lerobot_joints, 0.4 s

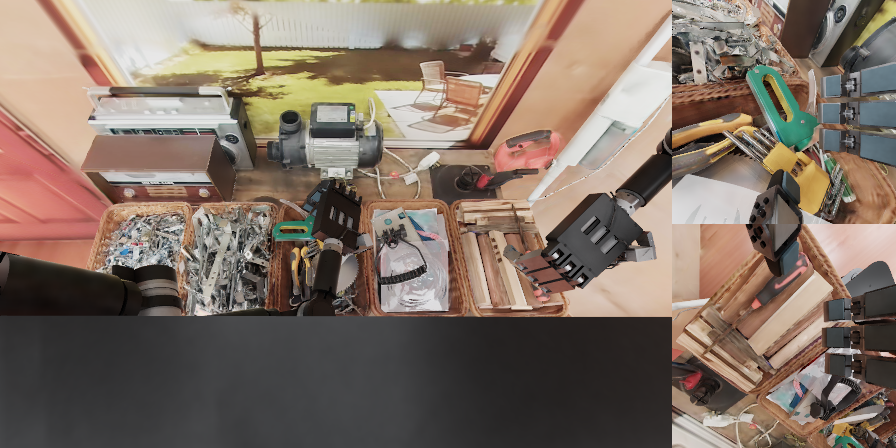R joints 124 -16 -119 -75 -43 -119 63, 289 -480 202, 38 -8 -92, 9 -99 12, 60, tips -113 -58 135, -121 -126 136, -96 -146 136, -73 -166 129. L joints -100 -103 -40 35 -79 63 -85, 417 16 85, -2 50 -87, 90 39 20, 53, tips -111 62 133, -115 121 134, -92 141 134, -68 160 127. Torso joints 109. Base. Head 0 63. Camera 42 0 864, 45 -1 -89, 0 -100 1
{"right_j1.pos": 124.0, "right_j2.pos": -15.6, "right_j3.pos": -119.2, "right_j4.pos": -75.4, "right_j5.pos": -43.3, "right_j6.pos": -119.2, "right_j7.pos": 63.1, "right_grip.pos": 53, "right_thumb_x.pos": -112.8, "right_thumb_y.pos": -58.4, "right_thumb_z.pos": 135.4, "right_index_x.pos": -120.7, "right_index_y.pos": -126.4, "right_index_z.pos": 136.2, "right_middle_x.pos": -96.1, "right_middle_y.pos": -145.7, "right_middle_z.pos": 135.7, "right_ring_x.pos": -73.0, "right_ring_y.pos": -165.8, "right_ring_z.pos": 128.7, "left_j1.pos": -99.5, "left_j2.pos": -102.8, "left_j3.pos": -40.5, "left_j4.pos": 34.7, "left_j5.pos": -78.5, "left_j6.pos": 62.8, "left_j7.pos": -85.4, "left_grip.pos": 47, "left_thumb_x.pos": -111.3, "left_thumb_y.pos": 62.1, "left_thumb_z.pos": 133.5, "left_index_x.pos": -115.2, "left_index_y.pos": 120.9, "left_index_z.pos": 133.5, "left_middle_x.pos": -91.8, "left_middle_y.pos": 141.4, "left_middle_z.pos": 134.2, "left_ring_x.pos": -68.3, "left_ring_y.pos": 160.5, "left_ring_z.pos": 126.7, "t1.pos": 109.0, "forward.pos": 0.0, "left.pos": 0.0, "turn_left.pos": 0.0, "pan.pos": 0.0, "tilt.pos": 63.0}

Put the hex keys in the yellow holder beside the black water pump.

{"right_j1.pos": 124.0, "right_j2.pos": -15.6, "right_j3.pos": -119.2, "right_j4.pos": -75.4, "right_j5.pos": -43.3, "right_j6.pos": -119.2, "right_j7.pos": 63.1, "right_grip.pos": 53, "right_thumb_x.pos": -112.8, "right_thumb_y.pos": -59.1, "right_thumb_z.pos": 134.9, "right_index_x.pos": -120.6, "right_index_y.pos": -126.2, "right_index_z.pos": 136.2, "right_middle_x.pos": -96.7, "right_middle_y.pos": -146.4, "right_middle_z.pos": 135.7, "right_ring_x.pos": -72.6, "right_ring_y.pos": -165.3, "right_ring_z.pos": 128.7, "left_j1.pos": -101.2, "left_j2.pos": -105.3, "left_j3.pos": -39.5, "left_j4.pos": 25.1, "left_j5.pos": -73.8, "left_j6.pos": 67.1, "left_j7.pos": -92.2, "left_grip.pos": 53, "left_thumb_x.pos": -111.4, "left_thumb_y.pos": 60.6, "left_thumb_z.pos": 134.5, "left_index_x.pos": -119.8, "left_index_y.pos": 126.5, "left_index_z.pos": 134.6, "left_middle_x.pos": -96.6, "left_middle_y.pos": 147.7, "left_middle_z.pos": 135.1, "left_ring_x.pos": -72.7, "left_ring_y.pos": 166.6, "left_ring_z.pos": 127.5, "t1.pos": 109.0, "forward.pos": 0.0, "left.pos": 0.0, "turn_left.pos": 0.0, "pan.pos": 0.0, "tilt.pos": 63.0}
